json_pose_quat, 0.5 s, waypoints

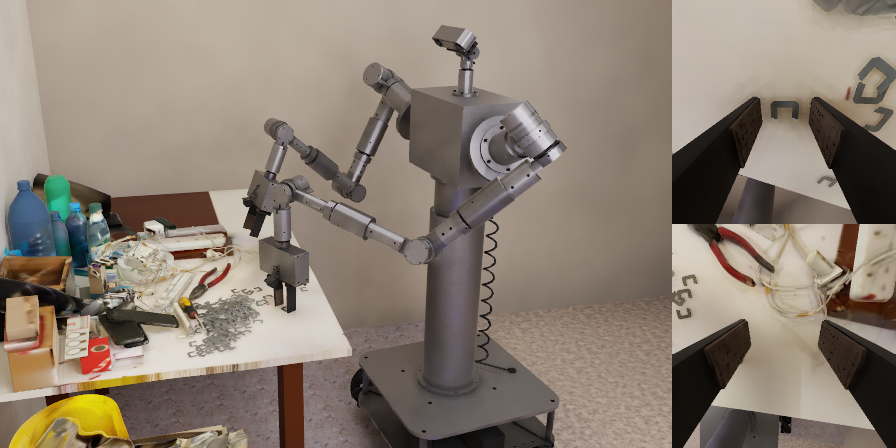R 497 -249 108, 37 2 -93, 4 -100 0, 61. L 493 82 18, -1 0 -100, 38 -93 0, 41. Camera 937 1677 839, -32 -88 -34, -94 34 0
{"right": {"position": [0.497, -0.249, 0.108], "rotation": [0.004, -0.982, -0.018, -0.190], "gripper": 0.061}, "left": {"position": [0.493, 0.082, 0.018], "rotation": [0.002, 0.981, 0.192, -0.005], "gripper": 0.041}}

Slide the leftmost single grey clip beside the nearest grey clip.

{"right": {"position": [0.497, -0.249, 0.109], "gripper": 0.060}, "left": {"position": [0.493, 0.082, 0.012], "rotation": [0.000, 0.982, 0.191, -0.004]}}
